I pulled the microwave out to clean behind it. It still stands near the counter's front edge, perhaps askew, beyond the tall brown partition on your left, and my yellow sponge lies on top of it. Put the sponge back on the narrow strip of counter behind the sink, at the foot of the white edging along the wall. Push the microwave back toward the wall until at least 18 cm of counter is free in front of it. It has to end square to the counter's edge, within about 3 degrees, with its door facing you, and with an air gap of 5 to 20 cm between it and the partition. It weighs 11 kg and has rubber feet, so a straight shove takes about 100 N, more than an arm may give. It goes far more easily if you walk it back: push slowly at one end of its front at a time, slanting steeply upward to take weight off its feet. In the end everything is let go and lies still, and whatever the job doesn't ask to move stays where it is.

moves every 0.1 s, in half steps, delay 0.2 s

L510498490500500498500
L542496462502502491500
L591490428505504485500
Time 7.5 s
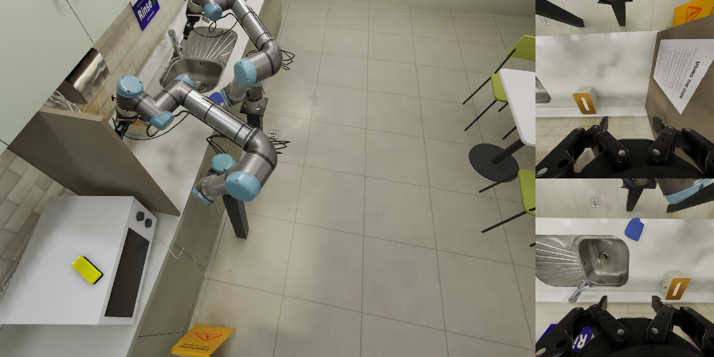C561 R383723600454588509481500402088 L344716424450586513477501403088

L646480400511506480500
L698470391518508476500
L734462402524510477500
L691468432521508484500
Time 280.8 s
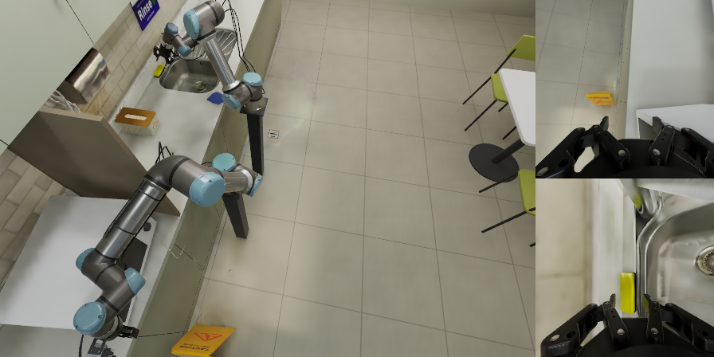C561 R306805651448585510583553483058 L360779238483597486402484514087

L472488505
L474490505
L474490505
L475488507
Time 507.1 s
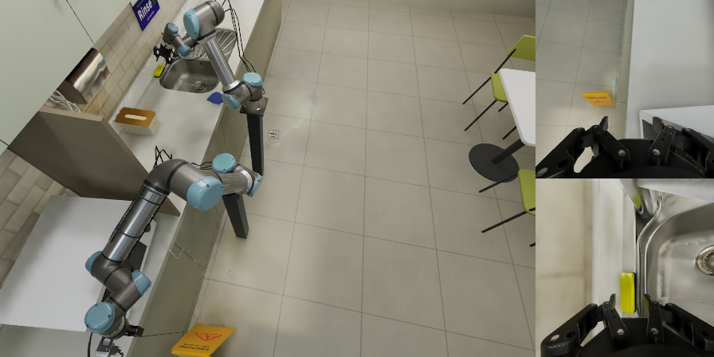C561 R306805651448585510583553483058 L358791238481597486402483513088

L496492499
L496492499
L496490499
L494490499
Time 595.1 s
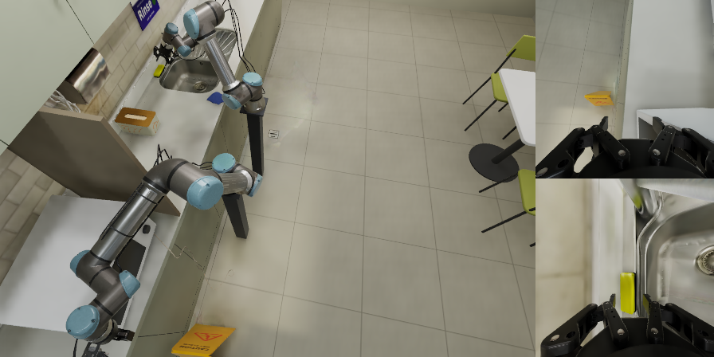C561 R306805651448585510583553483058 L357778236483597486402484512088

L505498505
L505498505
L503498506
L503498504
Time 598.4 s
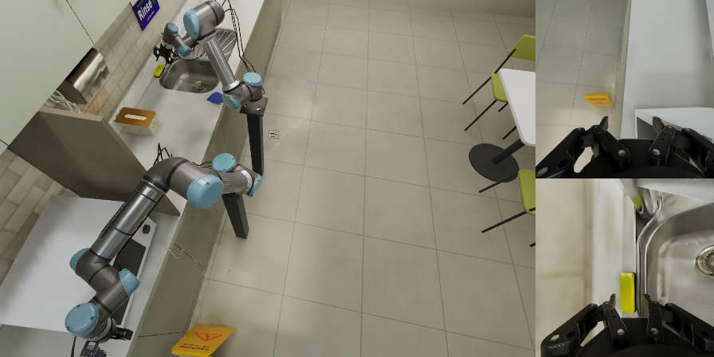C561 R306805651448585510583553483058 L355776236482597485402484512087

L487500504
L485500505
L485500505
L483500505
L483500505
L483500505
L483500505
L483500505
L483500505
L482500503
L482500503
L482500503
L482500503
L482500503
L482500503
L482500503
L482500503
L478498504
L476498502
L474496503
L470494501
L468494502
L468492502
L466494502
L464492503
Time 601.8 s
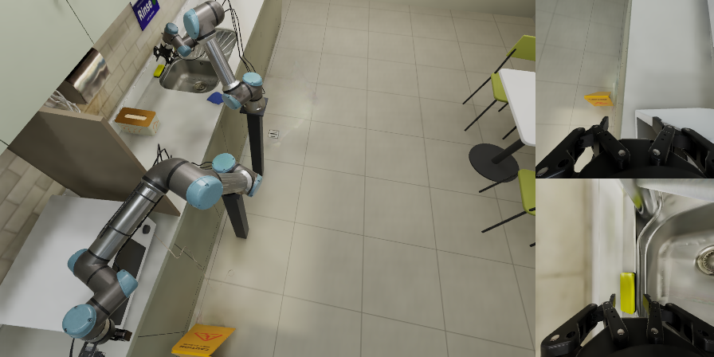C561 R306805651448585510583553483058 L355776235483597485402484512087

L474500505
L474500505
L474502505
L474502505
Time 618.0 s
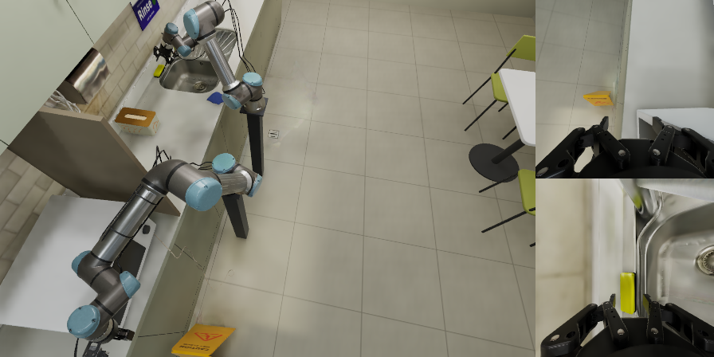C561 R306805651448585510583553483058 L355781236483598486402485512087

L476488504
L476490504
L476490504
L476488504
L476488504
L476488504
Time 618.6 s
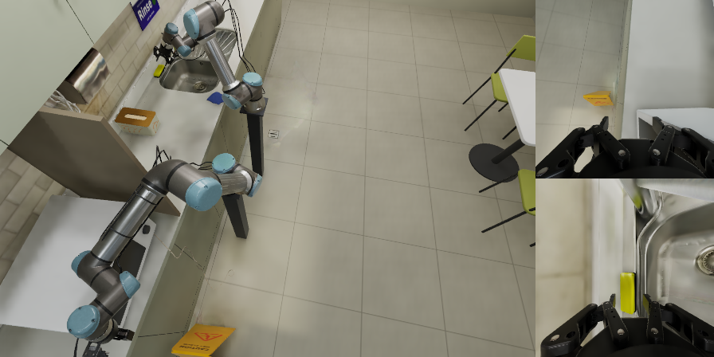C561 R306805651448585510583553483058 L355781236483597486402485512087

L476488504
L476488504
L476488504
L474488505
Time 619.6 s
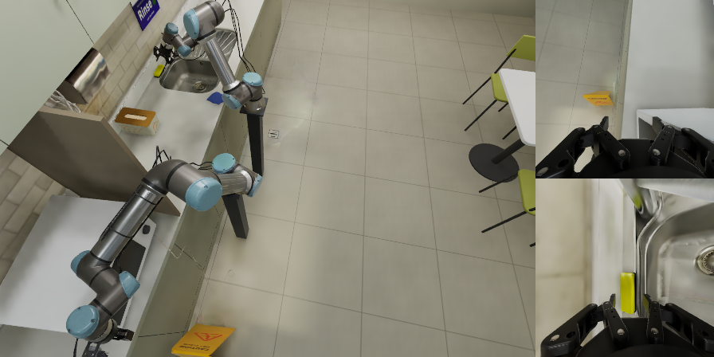C561 R306805651448585510583553483058 L355781236483598486402485512087

L474486505
L474486505
L474486505
L474488505
L474488505
L474488505
L474488505
L474488505
L474488505
L474488505
L474488505
L474488505
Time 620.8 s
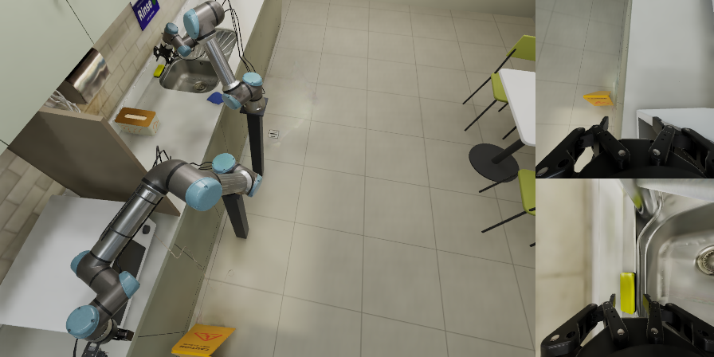C561 R306805651448585510583553483058 L355780236483597486402485512087

L474490505
L474490505
L474490505
L475490507
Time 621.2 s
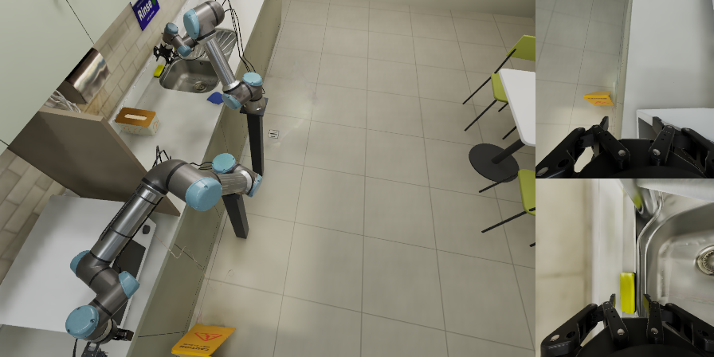C561 R306805651448585510583553483058 L355780236483597486402485512087

L475490507
L474490505
L474490505
L474490505
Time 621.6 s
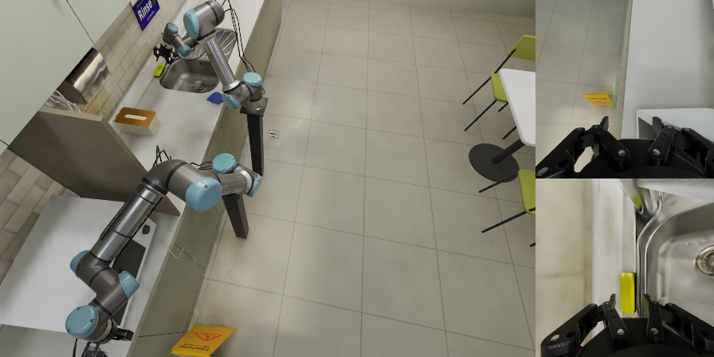C561 R306805651448585510583553483058 L355780236483598486402485512087

L474488505
L474488505
L474488505
L474490505
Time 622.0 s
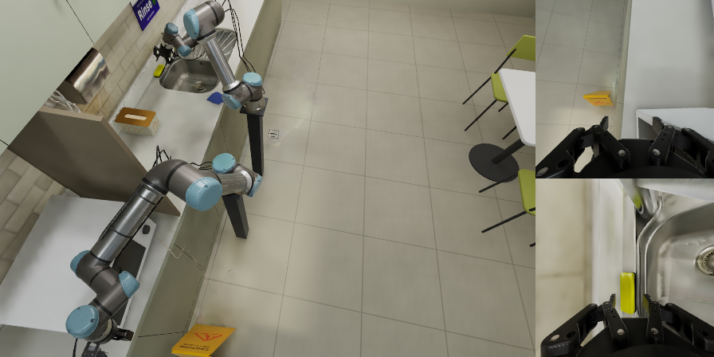C561 R306805651448585510583553483058 L355780236483597486402484512087

L474490505
L474488505
L474488505
L475488507
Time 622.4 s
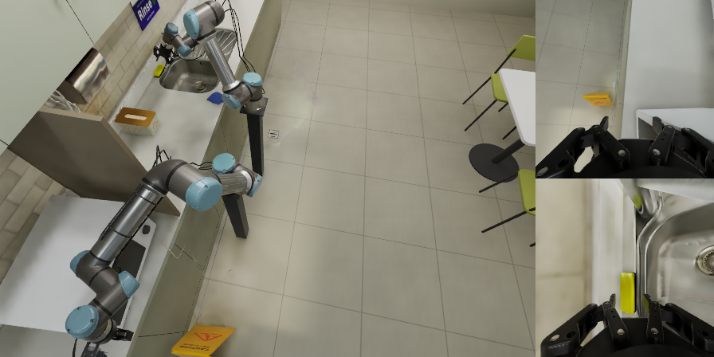C561 R306805651448585510583553483058 L355780236483597486402484512087

L500500500500500500500
hold
L502500500
L504500499
L504510499
L506510501
L508508501
L510508500
L512504500
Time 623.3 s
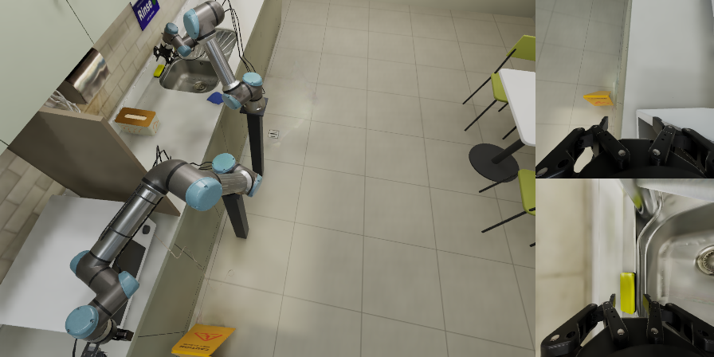C561 R306805651448585510583553483058 L355780236483597486402484512088

L512502498
L512500498
L510498498
L508492501
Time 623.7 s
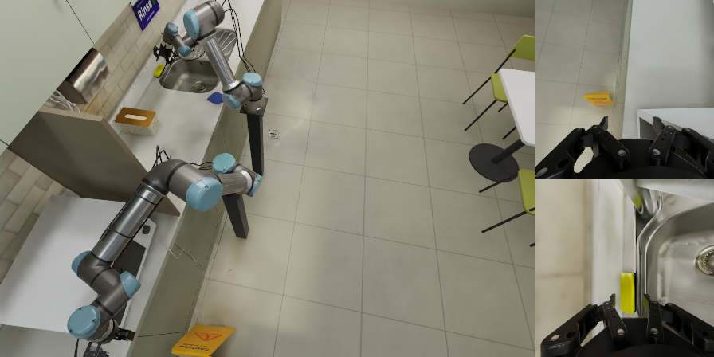C561 R306805651448585510583553483058 L356781236483598486402485512088

L506484501
L504484501
L504484501
L504486499
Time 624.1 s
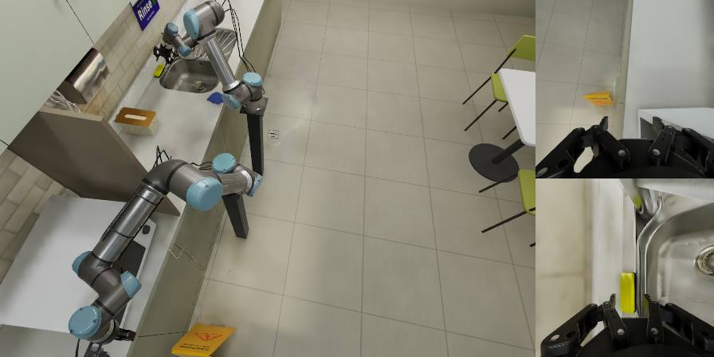C561 R306805651448585510583553483058 L356781236483598486402485512088

L504488499
L504490499
L502492500
L502494500
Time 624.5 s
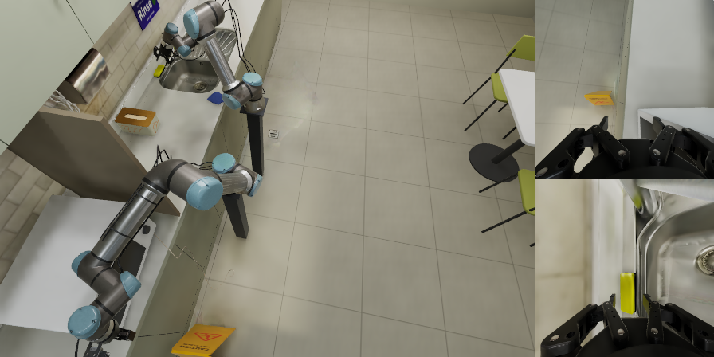C561 R306805651448585510583553483058 L357780236483598486402485512088

L502496500
hold
hold
hold
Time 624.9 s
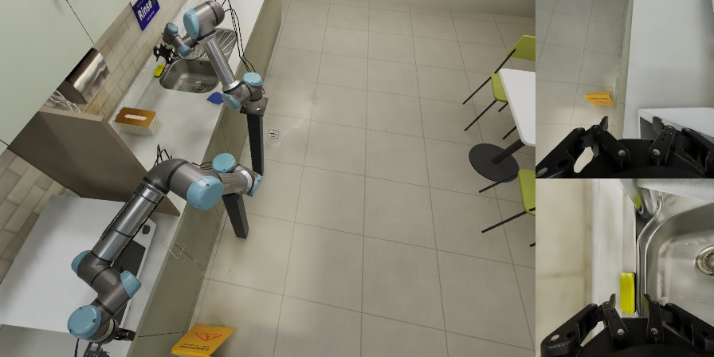C561 R306805651448585510583553483058 L357779236483598486402485512088

L496500501
L490496500498500502500
L488492500499502504500
L488494500
L490494502
L492498501
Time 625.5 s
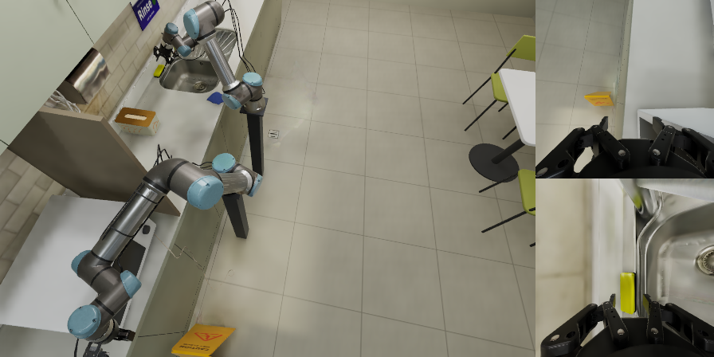C561 R306805651448585510583553483058 L357778235482597485402484512088

L496500501
hold
hold
hold
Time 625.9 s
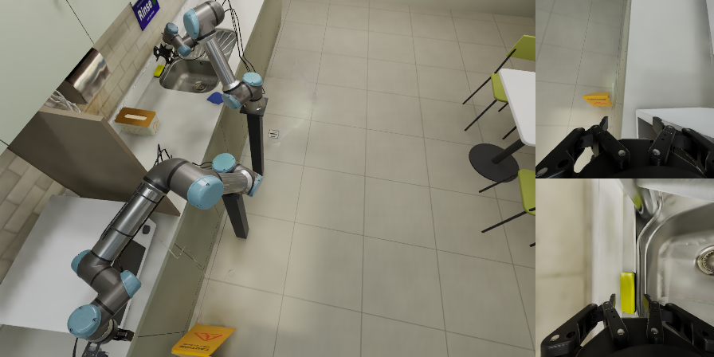C561 R306805651448585510583553483058 L356778236481597485402483513088

L496500501
L496500501
L494500501
L494500501
L494500501
L496500501
hold
L498500500
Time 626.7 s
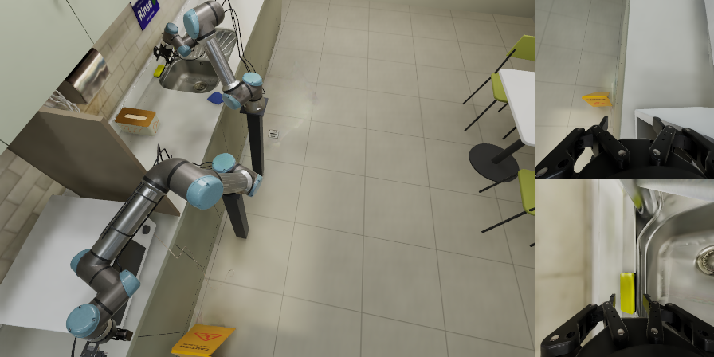C561 R306805651448585510583553483058 L355777236481597485402482513088

L498500498
L496500499
L496498499
L494498501
L494498501
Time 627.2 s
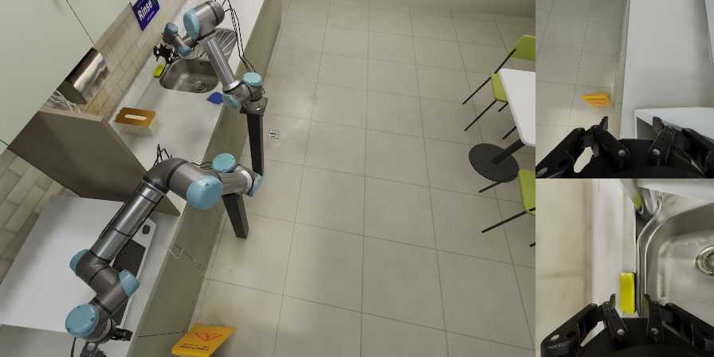C561 R306805651448585510583553483058 L355777236481597485402483513088

L492498501
L492498501
L490496502
L490496502
L490496502
L488496500
L488496500
L486496501
L486494501
L484494503
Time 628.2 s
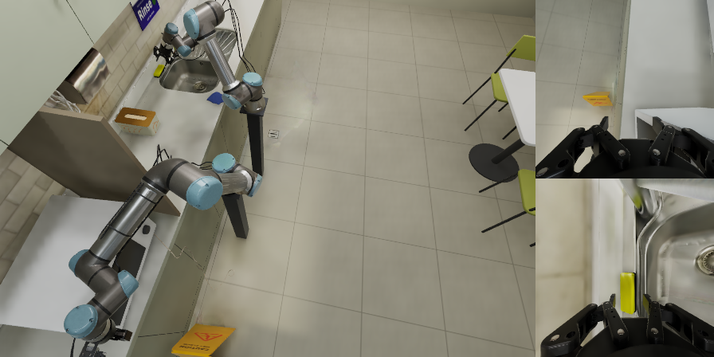C561 R306805651448585510583553483058 L355777236482597485402483513087

L484494503
L484494503
L484494503
L484494503
L484494503
L484494503
L484494503
L484494503
L484494503
L484494503
L484494503
L484494503
L484494503
L484494503
L484494503
L484494503
L482494503
L482494501
L482494501
L482494501
L482494501
L482494501
L480494502
L480492502
L480492502
L480492502
L480492502
L480492502
L478492502
L478492502
L478492502
L478492502
L478492502
L478492502
L478492502
L478494504
L478494504
L478494504
L478494504
L478494504
L478494504
L478494504
L478494504
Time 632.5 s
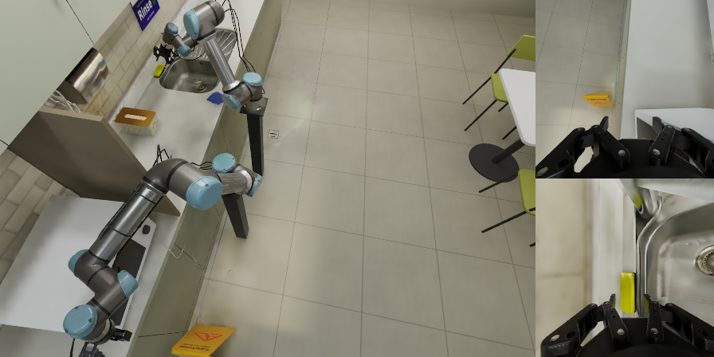C561 R306805651448585510583553483058 L355777235482597485402484512087

L478494504
L478494504
L478494504
L478494504
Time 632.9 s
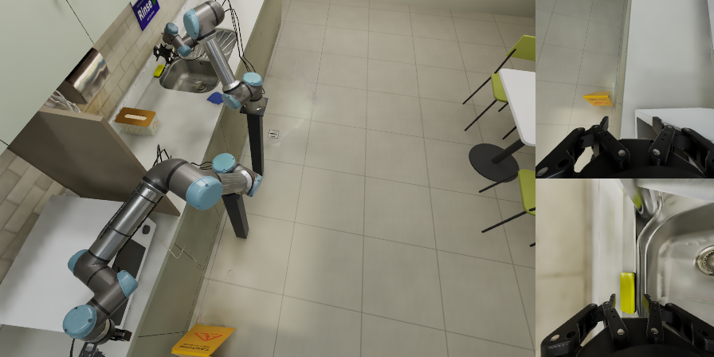C561 R306805651448585510583553483058 L355776235482597485402484512087

L478494504
L478494504
L478494502
L478494502
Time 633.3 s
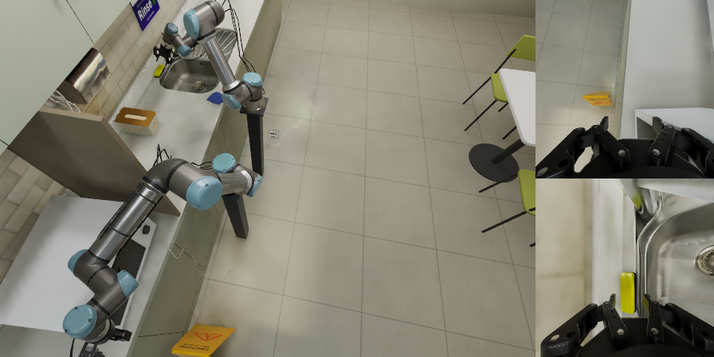C561 R306805651448585510583553483058 L355776236482597486402484512087

L478494502
L476494504
L476494504
L476494504
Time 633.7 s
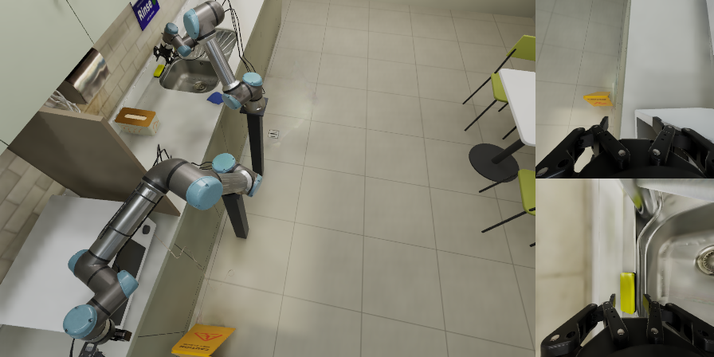C561 R306805651448585510583553483058 L355776235482597485402484512087

L476494504
L476494504
L476494504
L476494504
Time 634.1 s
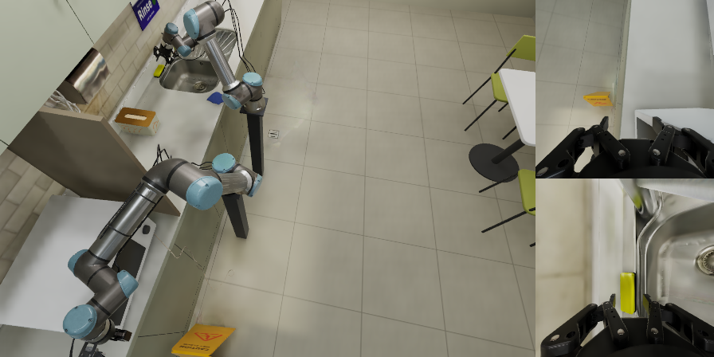C561 R306805651448585510583553483058 L355776235482597485402484512087

L476494504
L476494504
L476494504
L476494504
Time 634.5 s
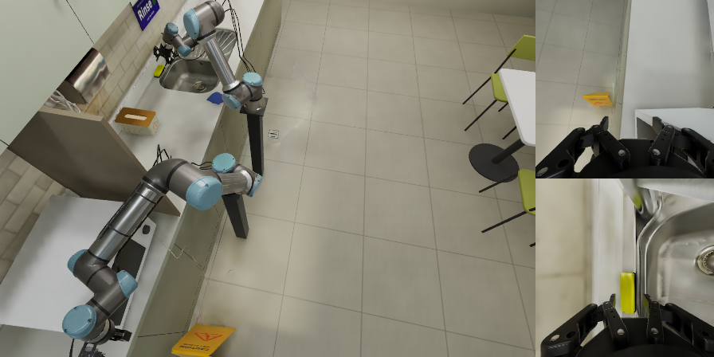C561 R306805651448585510583553483058 L355776235482597485402484512087

L476494504
L476494504
L476494502
L476494504
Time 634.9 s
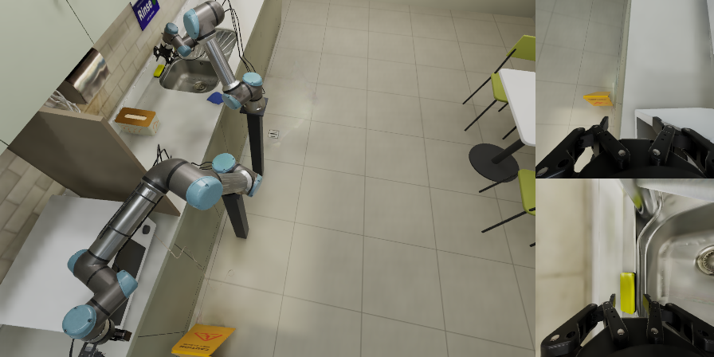C561 R306805651448585510583553483058 L355776235482597486402484512087

L476494504
L474494505
L476494504
L476496502
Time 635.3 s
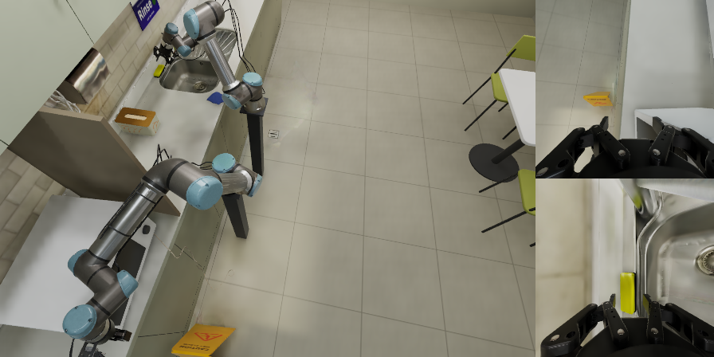C561 R306805651448585510583553483058 L355776235482597485402484512087

L476496502
L476496502
L474496503
L476496502
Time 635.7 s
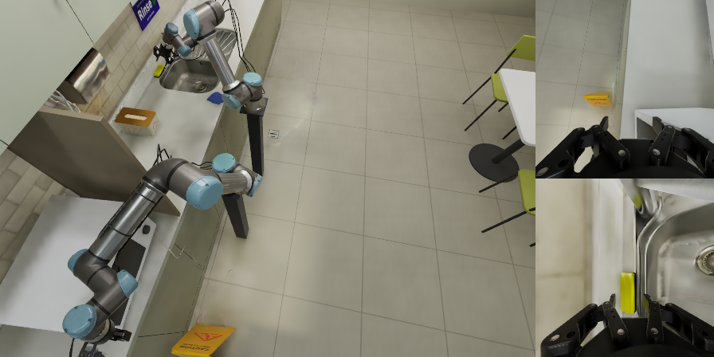C561 R306805651448585510583553483058 L355776235482597485402483512087

L476496504
L500500500500500500500
hold
L504508499
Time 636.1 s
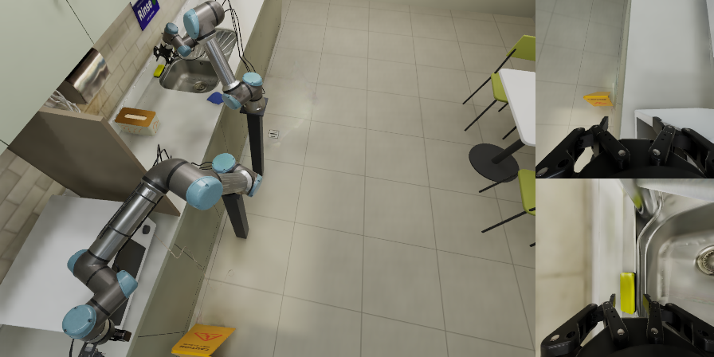C561 R306805651448585510583553483058 L355776235482597485402484512087

L504508499
L514508497
L524508498
L524496500
L522482500
L515466503
L511456506
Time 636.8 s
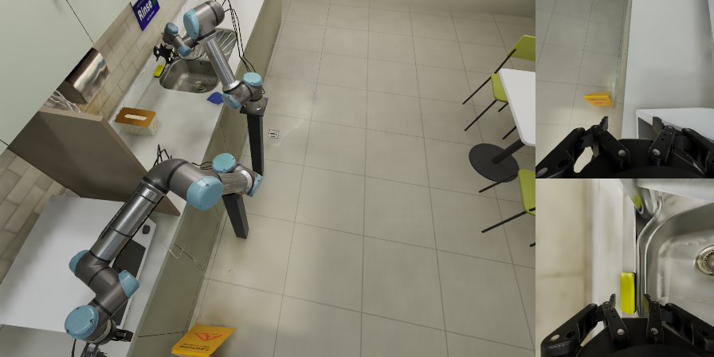C561 R306805651448585510583553483058 L356777235482597486402484512088

L507450505
L505448505
L505448505
L505446505
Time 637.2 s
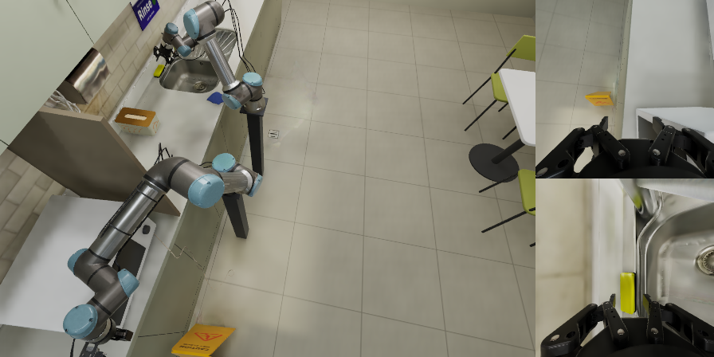C561 R306805651448585510583553483058 L357773236482597486402484512088

L503446506
L503446508
L503446508
L503448508
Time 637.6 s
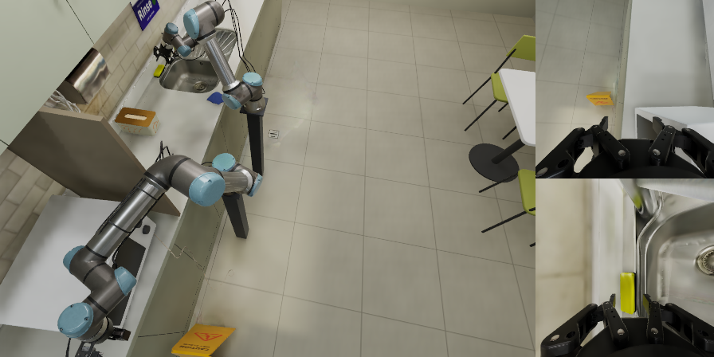C561 R306805651448585510583553483058 L357767237482597486402484512088

L503448508
L503448506
L503446506
L503446506
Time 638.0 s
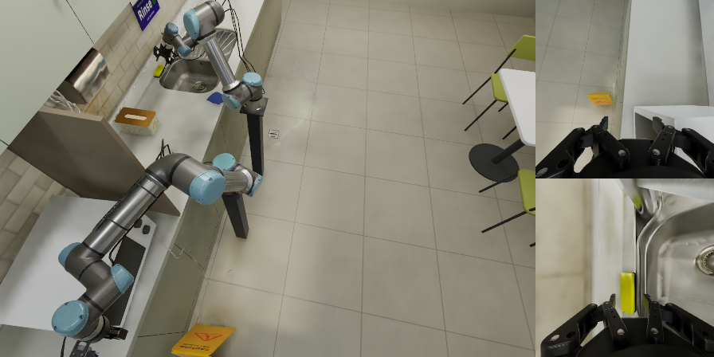C561 R306805651448585510583553483058 L357761237482597486402484512088

L491458506
L481470506
L470480505
L464488505
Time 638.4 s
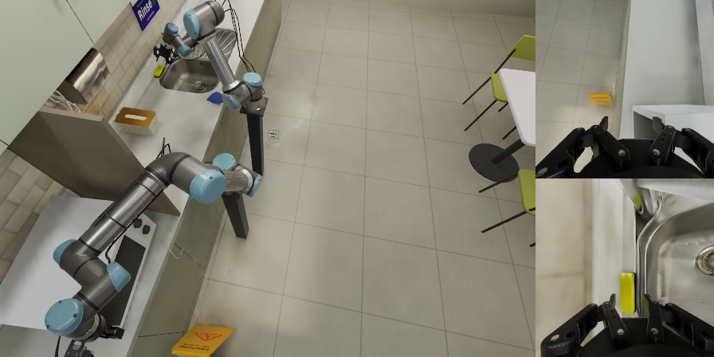C561 R306805651448585510583553483058 L357755238482597486402484512088

L460496503
L458500502
L458502502
L458502502
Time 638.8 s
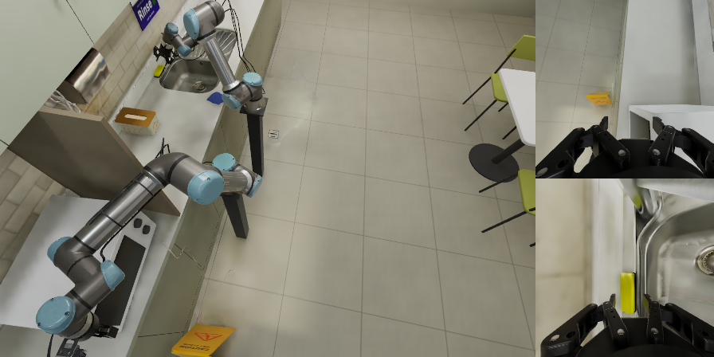C561 R306805651448585510583553483058 L353753239482597485402483512088

L468502502
L470502501
L472500501
L474500501
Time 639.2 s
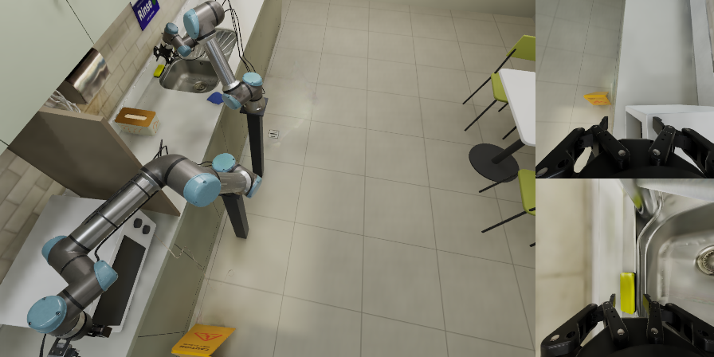C561 R306805651448585510583553483058 L348753239482597485402483512088

L474500501
L476502500
L478502500
L480502500
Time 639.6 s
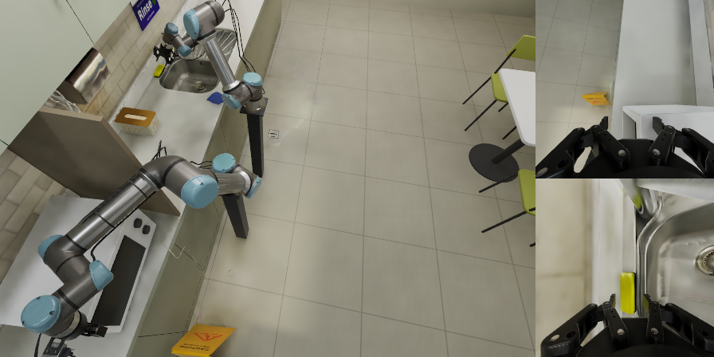C561 R306805651448585510583553483058 L344753240482597485402483512088

L482502501
L484502501
L484502501
L486502501
